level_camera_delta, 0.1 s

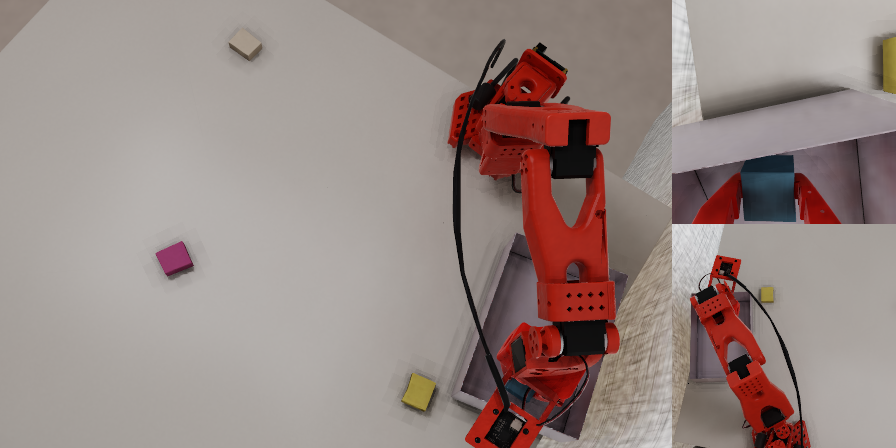R 180 732 79, -6 100 -8, -80 0 60, 24. Camera 766, 0 95 31, 100 0 0

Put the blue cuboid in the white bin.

R500512501500500500489
